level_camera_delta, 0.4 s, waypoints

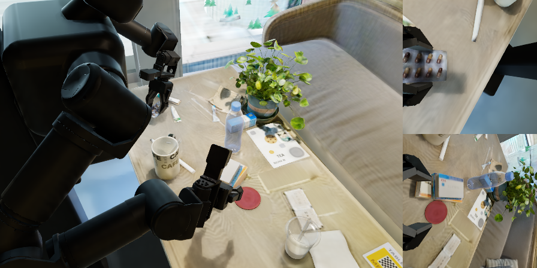R 66 723 542, 37 62 70, 88 0 -47, 70. L -188 846 1023, -28 88 -37, -83 -3 56, 54. Camera 899, 0 70 72, 100 0 0

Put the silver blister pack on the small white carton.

R500500500500500500500 L502485496500495500495
